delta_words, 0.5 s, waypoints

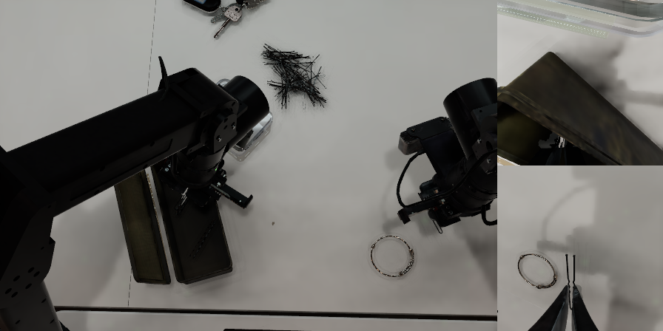R 212 784 192, -18 98 -8, 91 19 36, 4. L -132 808 236, -24 97 -7, 83 17 -52, 5. Camera 844, -5 95 32, 100 5 0

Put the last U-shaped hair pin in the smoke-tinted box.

R left 11 up 2 near 1 tipnear 1 cw 2 close 4 L up 13 near 1 ccw 1 open 15
